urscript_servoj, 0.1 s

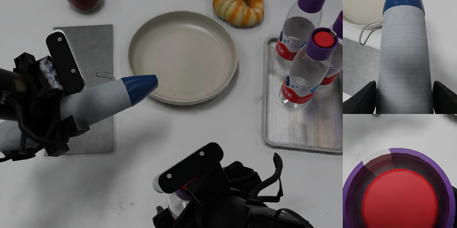R joints 63 84 -39 -36 20 49, 197 -34 113, 41 39 -82, 69 -73 0, 85. L joints -25 79 -48 -13 35 45, 286 152 144, 35 -30 -89, -83 -54 -14, 54. Camera 30 -34 688, 45 7 -89, 16 -99 0
servoj([1.0943, 1.4596, -0.6847, -0.6354, 0.3487, 0.8500]) # right
rq_move(39) # right
servoj([-0.4418, 1.3818, -0.8300, -0.2264, 0.6132, 0.7798]) # left
rq_move(117) # left

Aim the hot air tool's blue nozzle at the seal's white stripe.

servoj([1.2436, 1.5325, -0.7575, -0.8945, 0.6028, 1.4792]) # right
rq_move(38) # right
servoj([-0.3762, 1.3185, -0.8564, -0.4125, 0.7508, 1.2493]) # left
rq_move(179) # left
